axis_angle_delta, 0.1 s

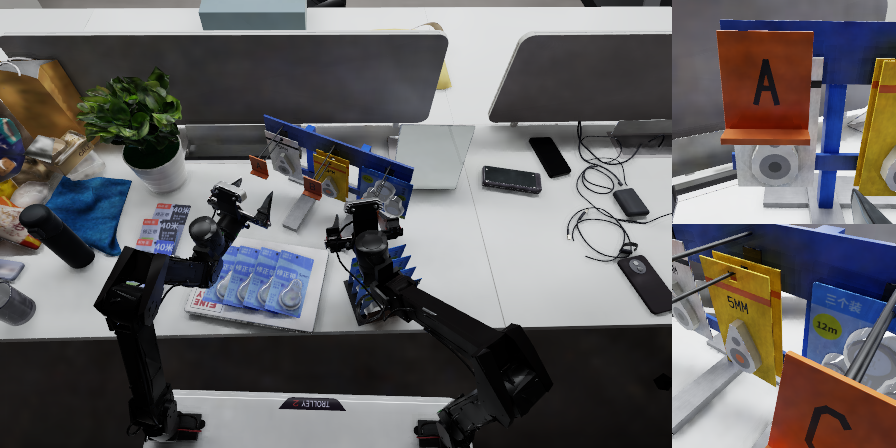R 418 -91 210, 94 19 -27, 20 -98 1, 88. L 512 161 173, 91 -41 7, -41 -91 0, 88. Camera -103 -48 987, 54 0 -84, 3 -100 1

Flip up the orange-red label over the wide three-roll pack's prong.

right position: -2.4 1.2 1.1; rotation: 0.44 -0.11 0.89 0.8
left position: 0.0 0.0 0.0; rotation: 0.16 0.99 -0.01 0.1
